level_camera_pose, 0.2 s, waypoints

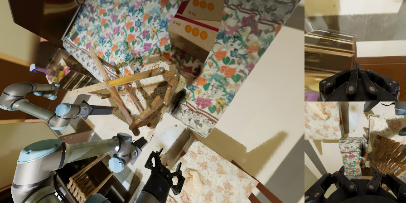R -44 454 -191, 25 88 40, -82 -3 58, 87. L -1765 1003 336, -45 83 34, -61 0 -79, 0. Camera 1458, -27 96 10, 96 27 0
R489614202525588540418497558087 L059751334455583534439500421000

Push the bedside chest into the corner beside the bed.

L059751334455583535439500421000
